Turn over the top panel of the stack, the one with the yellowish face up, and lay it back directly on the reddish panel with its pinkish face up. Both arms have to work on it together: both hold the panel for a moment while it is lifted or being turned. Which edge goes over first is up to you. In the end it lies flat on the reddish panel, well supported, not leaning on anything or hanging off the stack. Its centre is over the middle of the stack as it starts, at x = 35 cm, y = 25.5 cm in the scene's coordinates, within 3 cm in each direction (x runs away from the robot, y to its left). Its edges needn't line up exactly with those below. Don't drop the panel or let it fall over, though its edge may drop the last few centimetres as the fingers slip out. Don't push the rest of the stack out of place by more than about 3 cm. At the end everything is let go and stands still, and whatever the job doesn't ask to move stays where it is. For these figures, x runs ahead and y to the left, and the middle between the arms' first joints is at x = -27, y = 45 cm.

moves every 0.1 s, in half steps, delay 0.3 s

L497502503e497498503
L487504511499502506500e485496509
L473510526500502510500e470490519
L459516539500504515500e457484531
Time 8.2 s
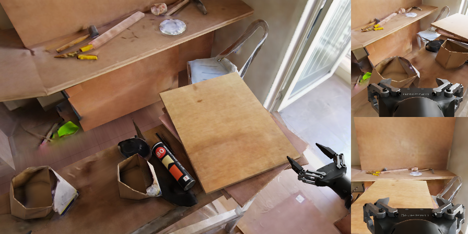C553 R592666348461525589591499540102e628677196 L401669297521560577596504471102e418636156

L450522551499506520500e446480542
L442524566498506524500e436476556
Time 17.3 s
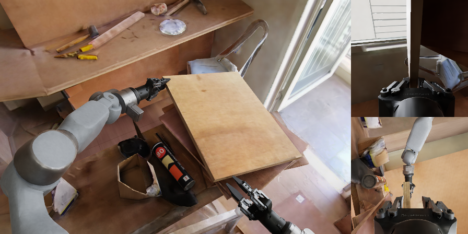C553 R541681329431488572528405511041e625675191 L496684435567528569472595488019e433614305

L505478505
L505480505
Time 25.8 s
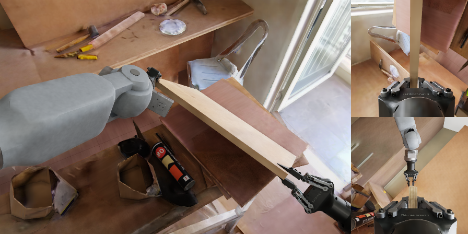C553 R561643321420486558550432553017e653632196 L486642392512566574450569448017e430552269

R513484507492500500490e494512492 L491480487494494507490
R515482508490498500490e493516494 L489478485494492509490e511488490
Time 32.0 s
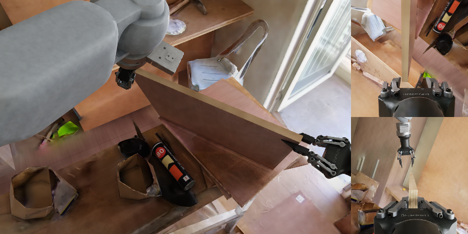C553 R562624332415505553549468581017e659630209 L474617373485584552457542420060e435544260

R512488534476512515490 L496504499
R523498539473512516490 L496504499
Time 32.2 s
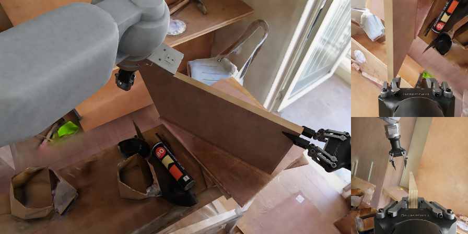C553 R563621336418506557555478580017e660629211 L474617373485584552457542420060e435544260

R530504538475510518490 L496504499
R535510540474510520490 L498504500
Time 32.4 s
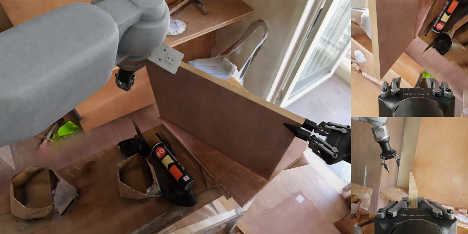C553 R564618340421506561560489579017e660629213 L474617373485584552457542420060e435544260

R539516541474508520490
R542522539476508521490
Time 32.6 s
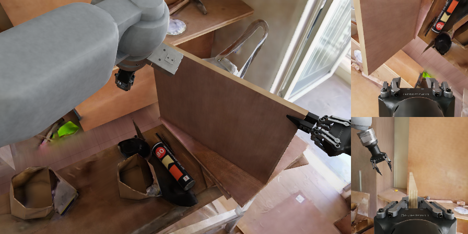C553 R567618344424506565565500576017e661629215 L473618373484584552457542420060e435544260

R544530538474508520490
R545538534474508522490
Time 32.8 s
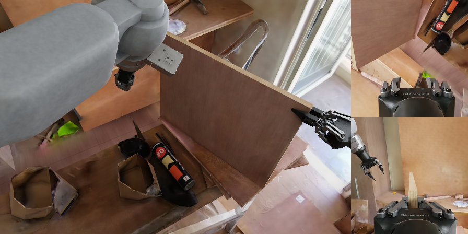C553 R571618349426506567567513573017e661628216 L473618373484584552457541420060e435544260

R547544533476508523490
R547550528476506523490
